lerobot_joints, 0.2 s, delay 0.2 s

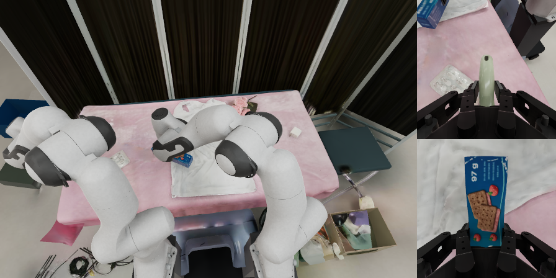R joints 36 30 10 -111 -10 140 124, 441 188 80, 1 -2 -100, -89 45 -2, 43. L joints 22 22 30 -114 -23 100 123, 343 568 155, -14 -53 -84, -97 25 0, 28. Camera -185 11 1142, 56 -1 -83, -3 -100 -1
{"right_j1.pos": 35.6, "right_j2.pos": 29.9, "right_j3.pos": 10.1, "right_j4.pos": -111.0, "right_j5.pos": -9.9, "right_j6.pos": 139.7, "right_j7.pos": 123.6, "right_grip.pos": 50, "left_j1.pos": 22.1, "left_j2.pos": 21.6, "left_j3.pos": 29.5, "left_j4.pos": -113.8, "left_j5.pos": -22.7, "left_j6.pos": 99.5, "left_j7.pos": 122.8, "left_grip.pos": 33}

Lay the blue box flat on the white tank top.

{"right_j1.pos": 23.5, "right_j2.pos": 25.5, "right_j3.pos": 8.9, "right_j4.pos": -116.3, "right_j5.pos": -6.2, "right_j6.pos": 141.4, "right_j7.pos": 106.6, "right_grip.pos": 4, "left_j1.pos": 13.2, "left_j2.pos": 3.9, "left_j3.pos": 25.5, "left_j4.pos": -140.9, "left_j5.pos": -22.7, "left_j6.pos": 114.7, "left_j7.pos": 113.8, "left_grip.pos": 0}
